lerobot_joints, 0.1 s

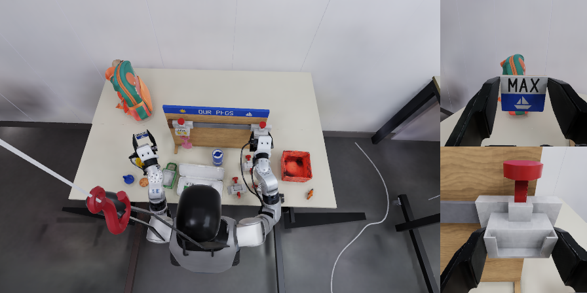R joints -36 -32 -12 -27 48 58 -25, 400 -199 210, 99 1 -12, 1 -100 1, 56. L joints -28 14 17 -42 -6 47 20, 346 271 258, 88 41 23, 42 -91 0, 47. Camera -107 -45 1069, 46 1 -89, 4 -100 1
{"right_j1.pos": -36.2, "right_j2.pos": -32.0, "right_j3.pos": -11.5, "right_j4.pos": -27.5, "right_j5.pos": 47.7, "right_j6.pos": 58.0, "right_j7.pos": -25.2, "right_grip.pos": 69, "left_j1.pos": -27.8, "left_j2.pos": 14.3, "left_j3.pos": 17.5, "left_j4.pos": -42.1, "left_j5.pos": -6.5, "left_j6.pos": 46.6, "left_j7.pos": 19.7, "left_grip.pos": 58}

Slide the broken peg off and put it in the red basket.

{"right_j1.pos": -36.5, "right_j2.pos": -32.3, "right_j3.pos": -12.1, "right_j4.pos": -27.0, "right_j5.pos": 47.8, "right_j6.pos": 58.3, "right_j7.pos": -25.0, "right_grip.pos": 20, "left_j1.pos": -27.8, "left_j2.pos": 14.3, "left_j3.pos": 17.5, "left_j4.pos": -42.1, "left_j5.pos": -6.5, "left_j6.pos": 46.6, "left_j7.pos": 19.7, "left_grip.pos": 3}
